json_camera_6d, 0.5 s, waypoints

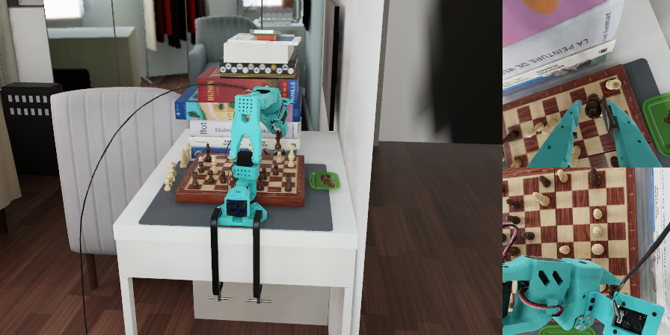R 78 -89 1389, 18 54 82, 92 22 -34, 14. Camera 492, -1 -94 -34
{"arm": {"position": [0.078, -0.089, 1.389], "rotation": [0.362, -0.813, 0.457, 0.915, 0.216, -0.341], "gripper": 0.014}}

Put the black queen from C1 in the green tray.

{"arm": {"position": [0.143, -0.058, 1.334], "rotation": [0.630, -0.692, 0.352, 0.721, 0.353, -0.596], "gripper": 0.000}}
